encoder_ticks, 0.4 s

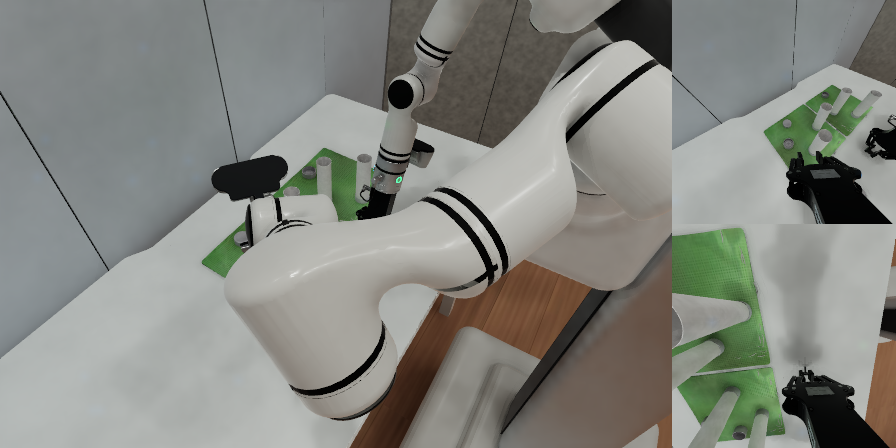R joints 109 112 -40 66 35 15 92, 293 18 36, 3 25 -97, -99 12 0, 13. L joints -25 -63 139 100 117 25 -190, 397 212 151, 48 -36 -80, -60 -80 0, 31. Camera 22 571 747, 37 -57 -73, -84 -54 0
3285,3321,1592,2804,2444,2215,3094,13,1758,1333,3626,3189,3381,2332,-116,31

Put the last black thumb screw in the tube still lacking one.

3282,3166,1621,2885,2432,2229,3050,0,1724,1280,3675,3032,3130,2264,179,43
